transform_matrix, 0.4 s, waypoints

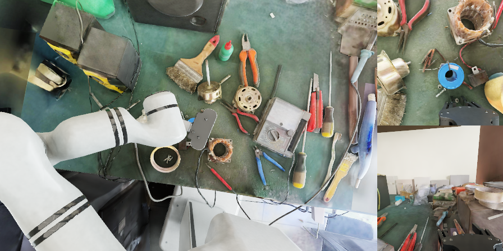R 421 -330 148, 93 24 -27, 25 -97 0, 64. L 255 288 12, 0 1 -100, -100 9 0, 20. Camera 235 240 692, 5 0 -100, 31 -95 2
right matrix: 0.258 0.253 0.932 0.421 0.071 -0.967 0.243 -0.330 0.964 0.003 -0.268 0.148; gripper: 0.064
left matrix: -0.088 -0.996 -0.003 0.255 -0.996 0.088 0.009 0.288 -0.008 0.004 -1.000 0.012; gripper: 0.020

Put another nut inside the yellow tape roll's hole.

left matrix: -0.085 -0.996 -0.002 0.255 -0.996 0.085 0.006 0.289 -0.006 0.003 -1.000 0.008; gripper: 0.000
